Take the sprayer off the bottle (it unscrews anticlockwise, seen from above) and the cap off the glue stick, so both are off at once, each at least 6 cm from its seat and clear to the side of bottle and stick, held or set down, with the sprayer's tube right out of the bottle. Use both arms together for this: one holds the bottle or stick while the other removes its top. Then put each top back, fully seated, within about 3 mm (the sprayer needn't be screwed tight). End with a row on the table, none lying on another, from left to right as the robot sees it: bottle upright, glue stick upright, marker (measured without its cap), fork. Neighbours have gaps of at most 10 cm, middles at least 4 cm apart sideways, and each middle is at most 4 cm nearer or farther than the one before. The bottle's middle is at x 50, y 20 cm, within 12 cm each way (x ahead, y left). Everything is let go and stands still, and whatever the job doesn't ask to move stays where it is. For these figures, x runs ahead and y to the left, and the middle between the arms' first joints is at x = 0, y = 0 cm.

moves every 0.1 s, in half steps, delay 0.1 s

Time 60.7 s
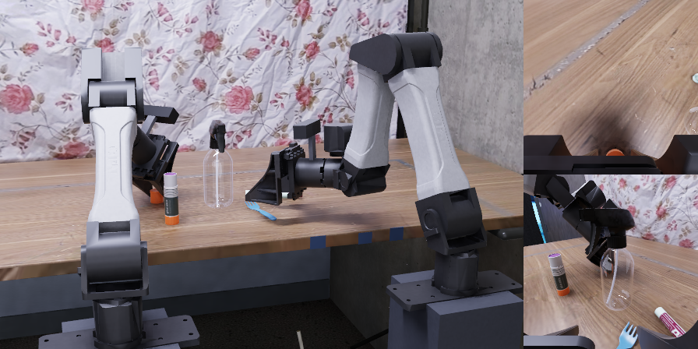C515 R495594571408509537538504592074 L444602592538571560585499448047

R458502534 L498494479498500499500
R448498523501502502500 L488446459502504499500
R465494515 L481434447
R484494512 L476416444
R501478511507504504500 L479428463506502500500
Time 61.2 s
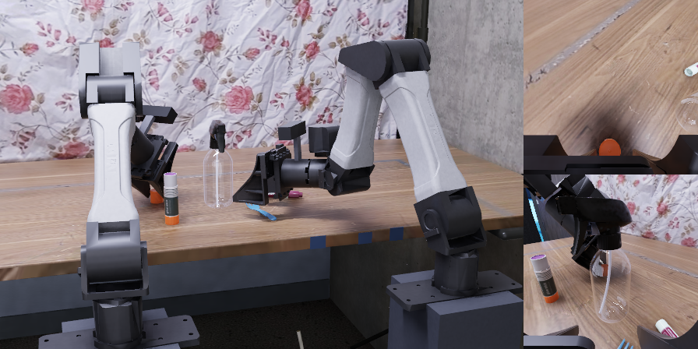C515 R488595576407510537537504593074 L443599587539572558584497447048

R504464509513502506500 L490454476
R504464509513500506500 L505494489500500500500
R504464509513500506500 L508518494
R502464507513500506500 L510516494
R500466506511500505500 L510516494
R500464506511502505500 L510516494
R500464506511502505500 L510516494
R500464506513502506500 L510516494
R502466507513500506500 L508516494
R502464507511500505500 L508516494
R502464507511500505500 L508516494
R500464506511500505500 L507516496
R500466506513502506500 L507514496
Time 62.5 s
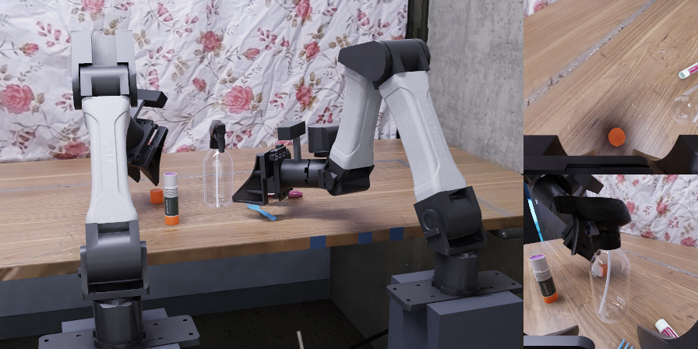C515 R488595576408510537537504593074 L439592586538570561585500447048

R500466506513502506500 L507510498
R500466506511500505500 L506508500
R502466507511500505500 L506508500
R500466506511500505500 L506508500
R500466506511500505500 L506508500
R500466506511500505500 L506506500
R500466506511500505500 L506506502
R500466506511500505500 L506504502
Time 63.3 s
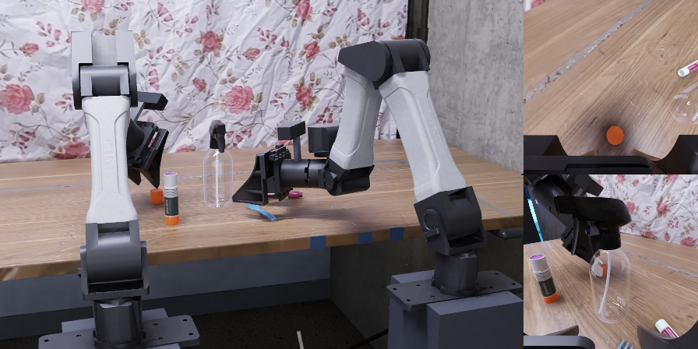C515 R488595576408510537537504593074 L439593585538570560585499447048

R500466506511502505500 L506504502
R500466506511500505500 L506504502
R500470506511500505500 L506504502
R499474504509500505500 L506504502
R501476504509500505500 L503504503
R501476504510500503500 L501502504
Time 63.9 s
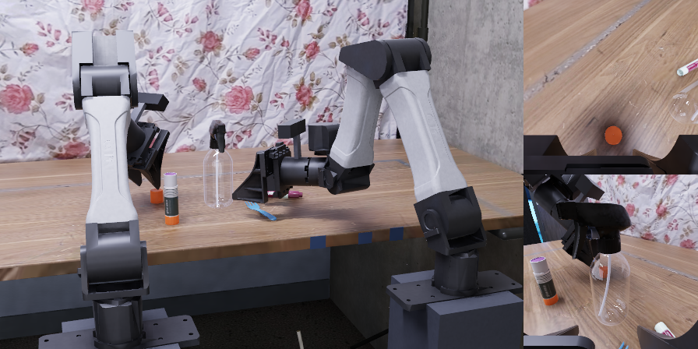C515 R488594576408509537537504593074 L440594585539571559585499447048

R501476504510500503500 L498498506
R501476504509500505500 L496498505
R501478504509500505500 L496498505
R501478504509500505500 L496498505
R501478504509500505500 L497498503
R501478504509500505500 L497500503
R501478504508500502500 L497500503
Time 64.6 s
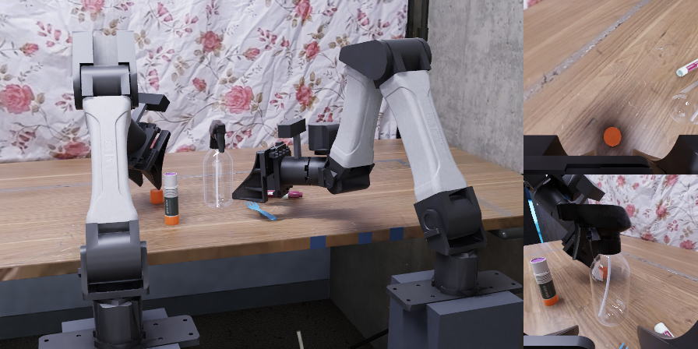C515 R488594576407508537537503593074 L440594585539570560585499447048

R501480504508500502500 L497498503
R501484502506500502500 L497498503
R501490502 L497498503
R501492502 L497498503
R501492502 L497498503
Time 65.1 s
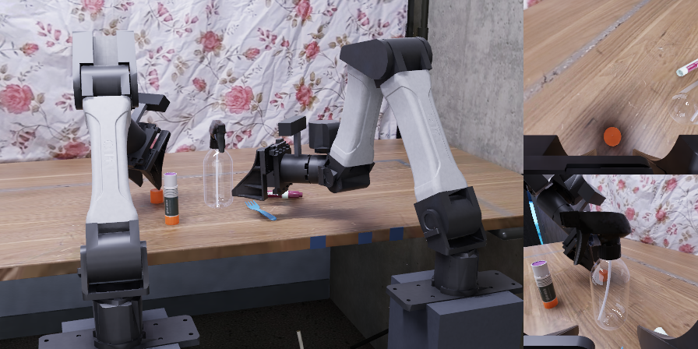C515 R488592576407507537537502593074 L440594585539570560585499447048

R501492502
R501492502
R501492502
R501492502
R501492502
R500494500
hold
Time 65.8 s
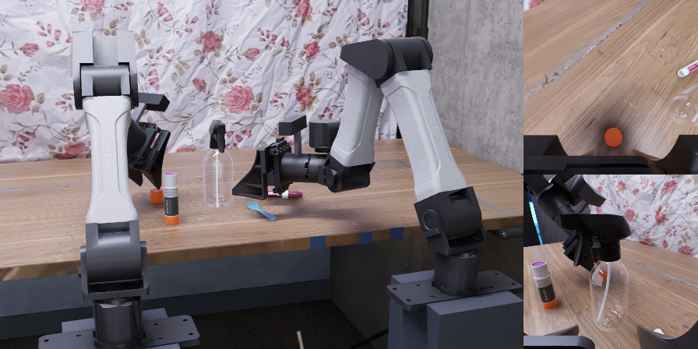C515 R488592577407506537537501593074 L440594585538570560585499447048

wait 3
R484526506490502497500 L502500499
R469550514483506493500 L506500500
R448552525483506493500 L506500500
R433564525480504490500 L507500498
R434574515476504489500 L507500498
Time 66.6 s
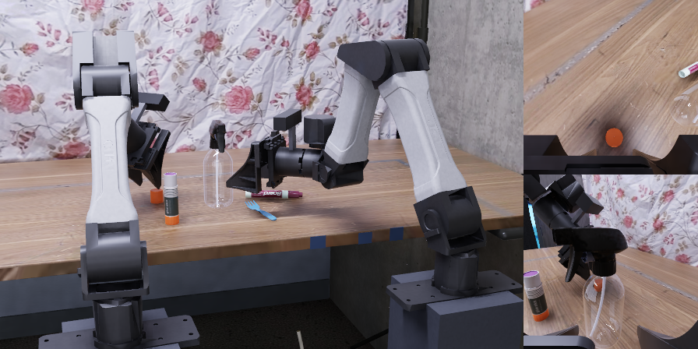C515 R483589581408503538538498592074 L440594585538570560585499447048

R445576512476504489500 L505500497
R459572512478504490500 L505500497
R468570510478504490500 L505500497
R480568505478504490460 L505500497
R488566497480504490460 L505500497
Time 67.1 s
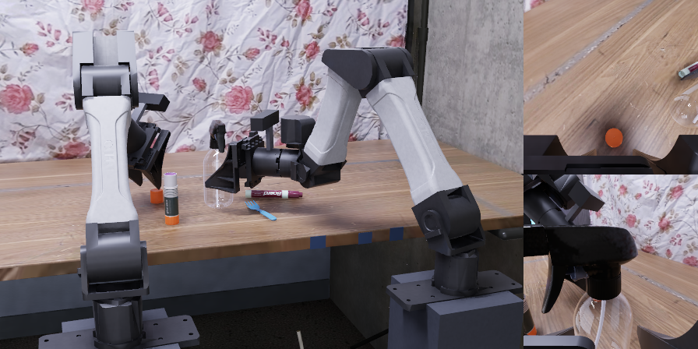C515 R474590584407504537537498593067 L440594585538570560585499447048

R495542495487502494460 L505500497
R497518497494502498460 L505498497
R497520497494502498460 L504496499
R497520497494502498460 L504496499
R497520497494502498490 L502496501
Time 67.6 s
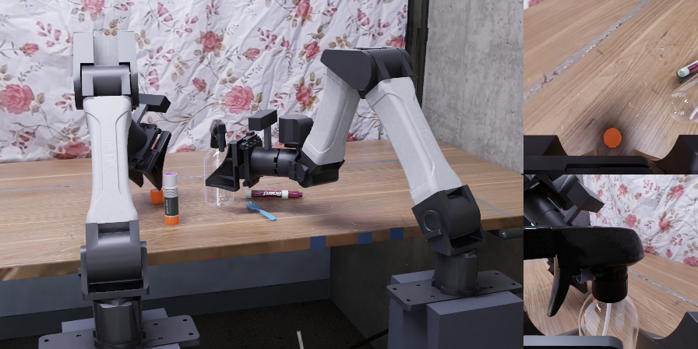C515 R473590584407504537537498593056 L441594585538570560585499447048

R497520497494502498490 L500496500
R497520497494502498490 L500494500
R497520497494502498490 L500494500
R497520497494502498490 L500494500
R497520495494500498490 L500494500
R499518496494500498490 L500494500
R501518498494500498490 L500494500
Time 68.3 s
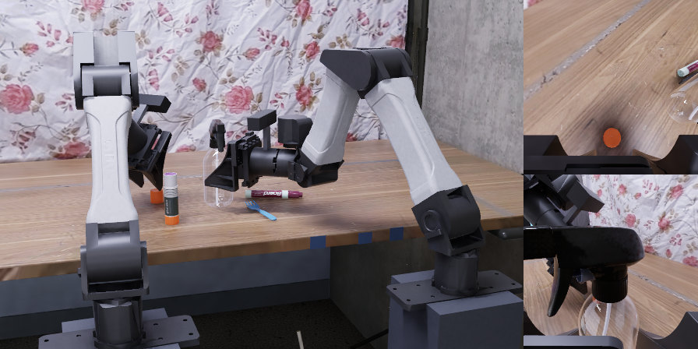C515 R473590584407504538538498593056 L441594585538570560585499447048

R501518498494500498490 L500494500
R501518498494500498490 L500494500
R501518498494500498490 L500494500
R501518498494500498490 L514462485496500491512
R501518498495500496490 L529430469493496481512
R499478502499500498490 L550404439486496474506
R499438504502502501490 L569380415482496468500
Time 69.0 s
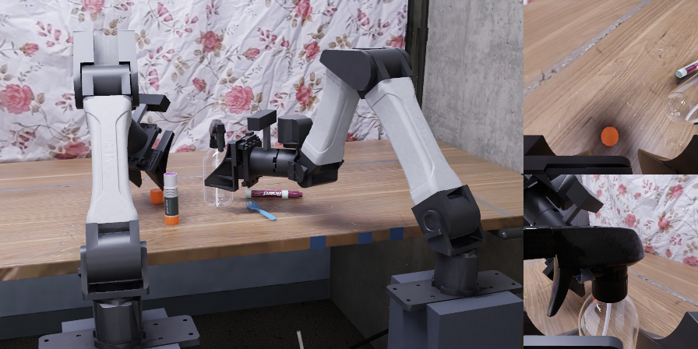C515 R473590584407504538538498593056 L442593583539571559586495449061

R507424506512508495490 L580360397482496466500
R512408509523514492490 L583360384480496466500
R521394514552526491490 L584374376478496465500
R532396519571534490490 L581384371476494467500
R548424515583546477490 L576394373477496469500
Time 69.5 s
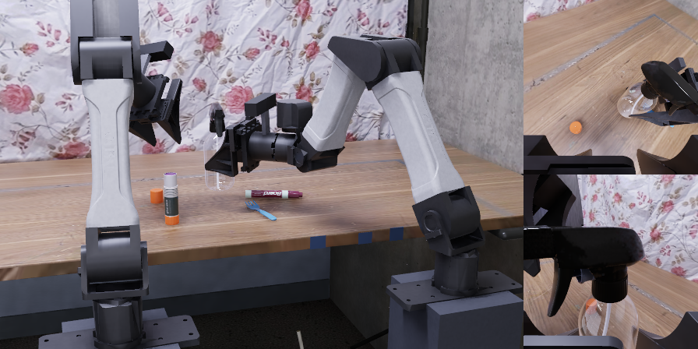C515 R474580586410502545544488589056 L454565569547566559586481453060

R558436516590556466490 L572400379479496469500
R569432504592560459490 L563416399484496475500
R576416494593560457490 L556432418487496478500
R575406489583552462490 L547484471490496485500
R569404490573548468490 L541532515490494491500
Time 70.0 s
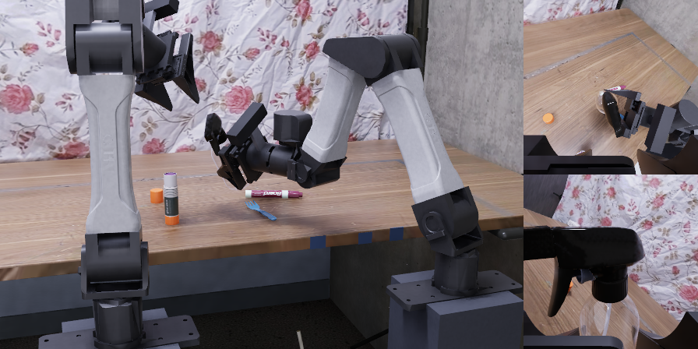C515 R482581583425500566553441561056 L465545553552561560585470456060

R555416494558536478490 L539558533489496495500
R541432493544528483490 L532562542492498498500
R530440496531518492490 L515548535494498500500
R521446498522512496490 L503536526
R510466501513504499490 L495512511498498499500
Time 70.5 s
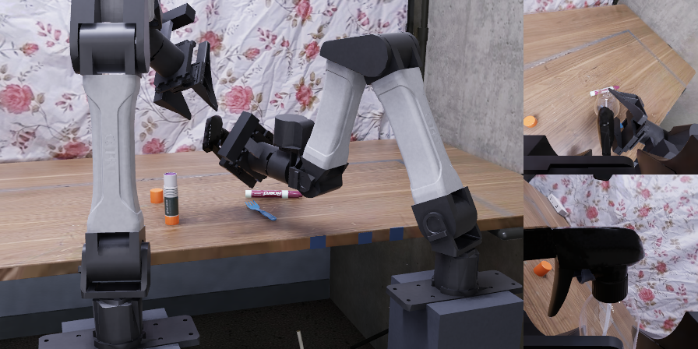C515 R488576582436493576550421535056 L472550555554561558584466457060

R502486501504498501490 L496498501500502500500
R500486500
R500484500
R500484500
R500484500
R500484500
R500484500
R501484498
R499486498
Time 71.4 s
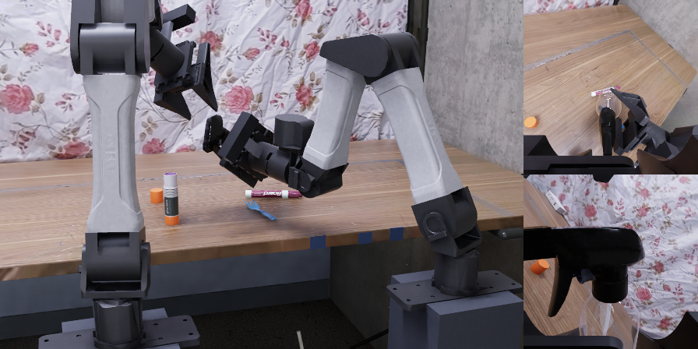C515 R488576582437493577550420534056 L472550556554561558584467457060

R497486497
R497486497 L501506498
R499486498 L498508499
R499486498 L498506499
R499484498 L498506501
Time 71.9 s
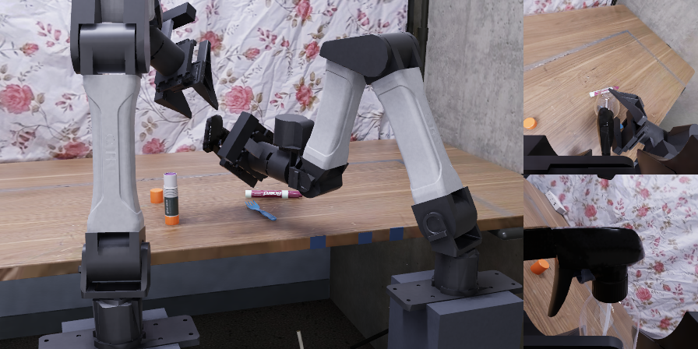C515 R488576582437493577550420534056 L472550555554561557584467456060

R497486497 L498504501
R499486498 L498504501
R498494499502498501490 L499524518499498496500
R499502502500500500490 L499542533498496491500
L510564548495494495500
L519580559497492497500
L527576555498492499500
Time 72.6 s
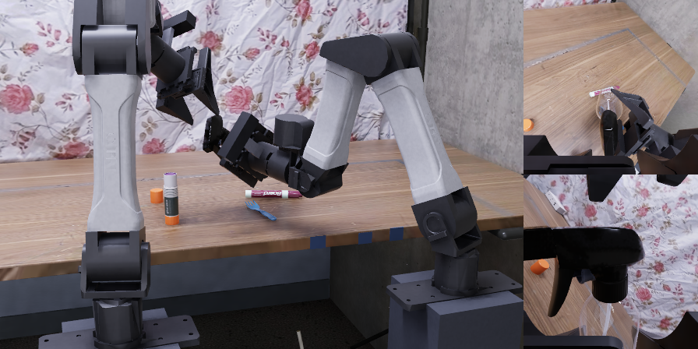C515 R488576582437493577550420534056 L473554559556561556583464457060

L532568548500492500500
L533548540502494501500
L526536534504494501500
L514528526502492501500
L505522520501492502500
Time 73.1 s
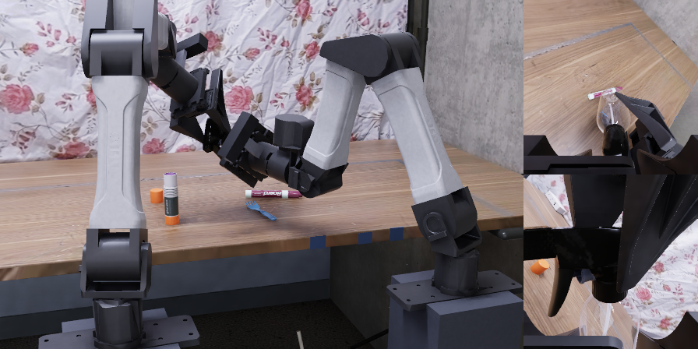C515 R488576582437493577550420534056 L478563564556562554582462458060

L502518515501492502460
L503516513501494502460
L504504507504496501460
L503492503506498502473
L504492501506500502473
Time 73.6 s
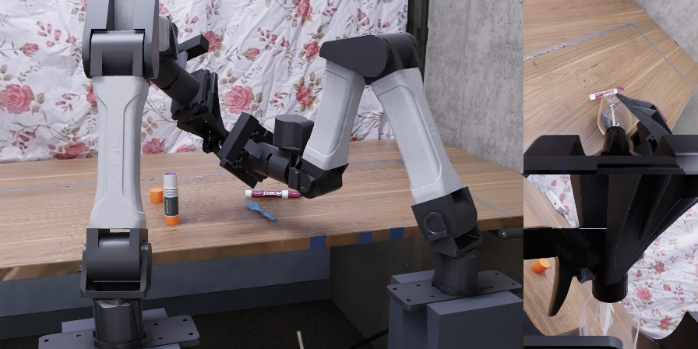C515 R488576582437493577550420534056 L478564565555563555583463459028

L506492502504498499473
L506492502
L503492503
L506492502
L506492502
L506492502
L506492502
L506492502
L506492502
L504494501
L504494501
L504492501
R500496500 L504492501
R500496500 L504492501
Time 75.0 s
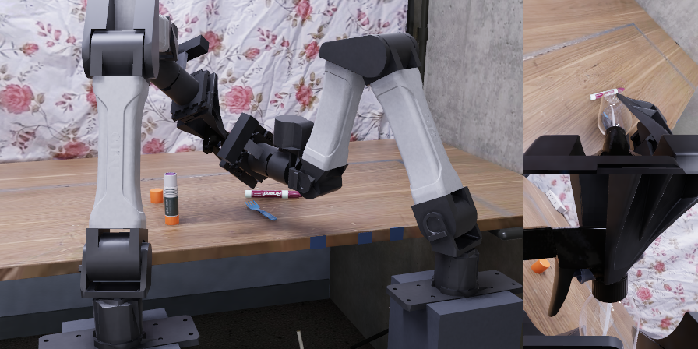C515 R488576582437494577550420534056 L478564565555563555583463459028

R498496499 L506498500491490487490
R498496499 L508506500476480475490
L510508501462462458490
L510514501449450445490
L512512503439440434490
R502504499 L514514504435436428490
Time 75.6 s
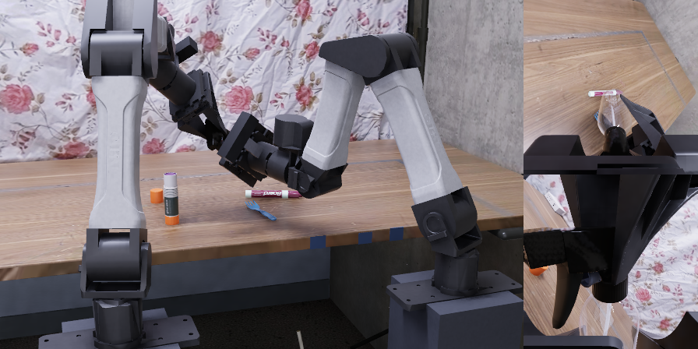C515 R488575582436492577550421534056 L478563565555562556582446480028

R502504499 L512490501436434424490
R502504499 L508466500440434424490
R502504499 L506466502440434424490
R502504499 L503468503439432425490
R502504499 L499470502441434428490
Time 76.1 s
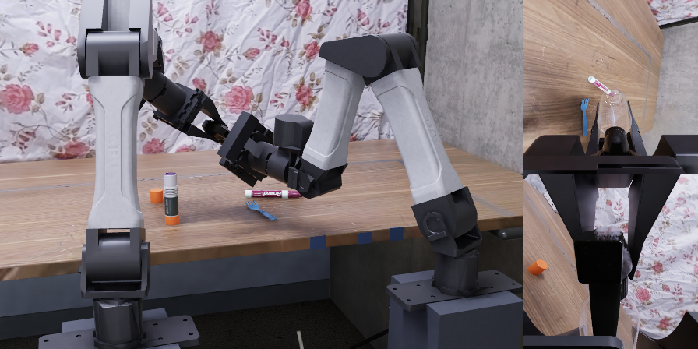C515 R488575582437492577551421534056 L479562565557560556549421535028

L498470501442434430490
L496474499450442439490
L496478499455450446490
L494486486461464460490
L491492473465474470490
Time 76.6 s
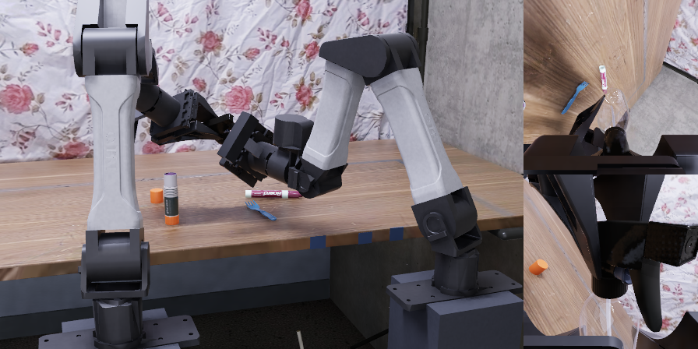C515 R488576582437493577550420534056 L479560565557559557502430571028

L485476463479488484490
L479462455491500494490
L463448438493504496490
L449436422494506498490
L430422415496506499490
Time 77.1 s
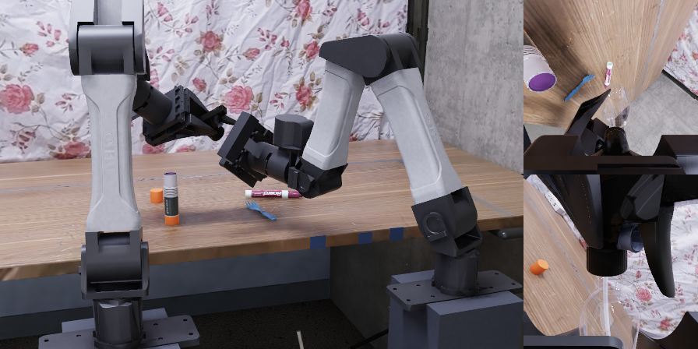C515 R488576582436493577550420534056 L475557560558560555491437577028

L422412413500506500490
L418410420502506501490
L418418422
L447436421499504498490
L477452417497502497490
